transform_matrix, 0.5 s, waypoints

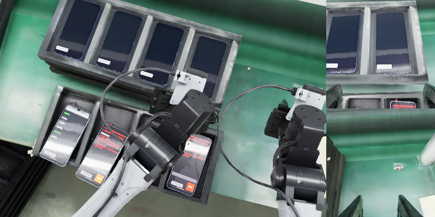R 307 -331 254, 70 -30 -65, -40 -92 0, 35. L 354 -98 267, 66 -27 -71, -39 -92 -2, 83. Camera 115 -22 1134, 24 -3 -97, -11 -99 0
right matrix: 0.595 -0.395 0.700 0.307 -0.258 -0.919 -0.299 -0.331 0.761 -0.003 -0.648 0.254; gripper: 0.035
left matrix: 0.644 -0.393 0.656 0.354 -0.288 -0.919 -0.269 -0.098 0.709 -0.016 -0.705 0.267; gripper: 0.083

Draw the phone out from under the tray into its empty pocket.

done
